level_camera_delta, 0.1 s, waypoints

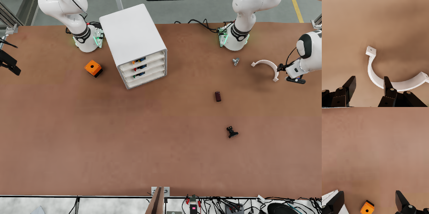R -551 520 313, 0 100 -9, -100 1 2, 89. L 732 955 568, 9 93 36, -97 -1 25, 52. Camera 1049, -2 94 33, 100 2 0

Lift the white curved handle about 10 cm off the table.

L508513506500503499501
